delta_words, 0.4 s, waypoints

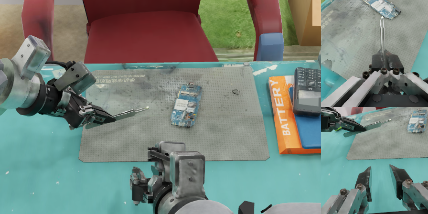R -25 783 605, -27 55 79, 96 16 22, 30. L -89 792 731, 65 68 35, 50 -3 -87, 5. Camera 844, 0 72 69, 100 0 0

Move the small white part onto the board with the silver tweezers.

R right 0 close 1 L right 42 down 3 away 11 tipaway 2 ccw 1 tipright 1 close 2
